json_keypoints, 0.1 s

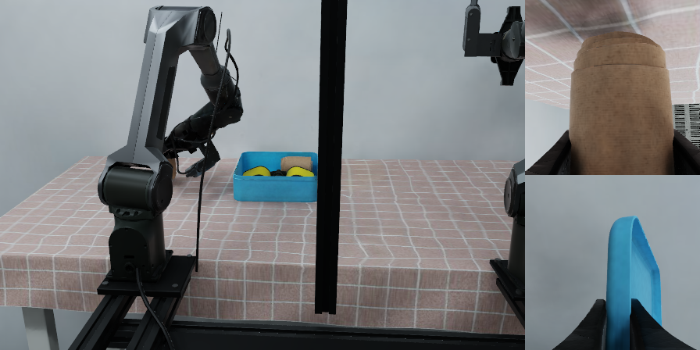R 394 -352 308, 97 -15 -17, 17 -2 99, 10. L 421 360 77, 34 74 -59, -92 39 -3, 44. Camera -735 57 419, 95 6 -32, 6 -100 -1
{"right": {"points": [276.9, -334.2, 328.5, 391.2, -351.4, 293.1, 396.3, -352.1, 322.6]}, "left": {"points": [380.3, 272.0, 147.5, 391.3, 373.0, 76.0, 450.2, 347.8, 78.2]}}

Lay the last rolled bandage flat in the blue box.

{"right": {"points": [277.0, -334.0, 328.4, 392.0, -351.5, 297.5, 395.6, -352.0, 317.7]}, "left": {"points": [395.9, 245.2, 209.4, 411.2, 318.2, 111.7, 460.5, 302.1, 121.6]}}
